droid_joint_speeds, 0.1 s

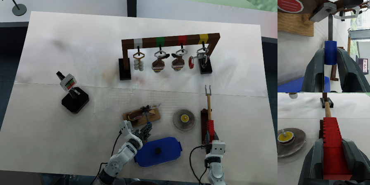R joints 4 -54 17 -3 55 -16 -11, 325 -274 70, 98 1 -19, 1 -100 0, 22. L joints -23 13 -22 -21 -97 14 51, 333 -9 95, 77 -50 -41, 17 -46 87, 16. Camera 73 27 1132, 37 1 -93, 6 -100 1

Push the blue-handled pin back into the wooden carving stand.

[0.00, 0.00, 0.00, 0.00, 0.00, 0.00, 0.00, 1.00, 0.01, -0.26, 0.32, 0.11, 0.09, 0.34, -0.02, 1.00]
